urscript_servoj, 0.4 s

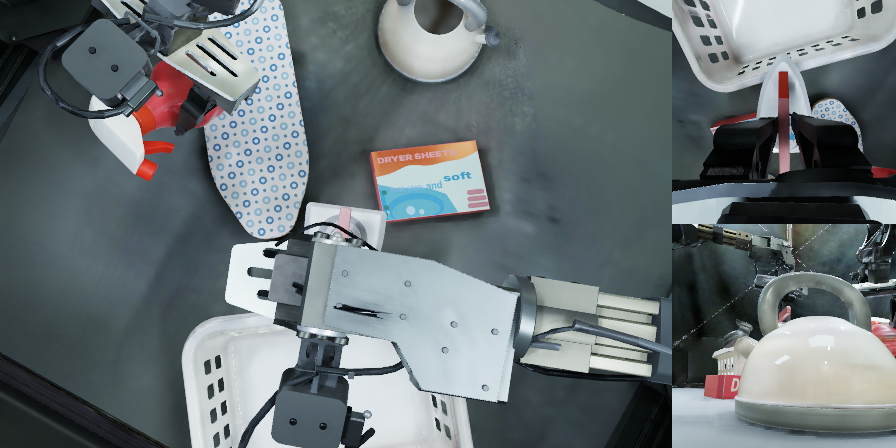R joints 6 -5 31 -36 80 117, 95 -200 146, 60 -15 -79, 18 98 -5, 50. L joints 20 24 -25 0 92 -92, 152 29 194, 0 2 -100, 36 -93 -2, 10. Camera 149 23 759, -6 -3 -100, -48 88 0
servoj([0.0968, -0.0831, 0.5467, -0.6325, 1.4032, 2.0498]) # right
rq_move(45) # right
servoj([0.3526, 0.4242, -0.4446, -0.0013, 1.6087, -1.6070]) # left
rq_move(214) # left

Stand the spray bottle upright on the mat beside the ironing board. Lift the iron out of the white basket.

servoj([0.2116, -0.0364, 0.6813, -0.8292, 1.5213, 2.3151]) # right
rq_move(219) # right
servoj([0.3039, 0.4655, -0.5396, -0.0068, 1.6433, -1.6379]) # left
rq_move(255) # left
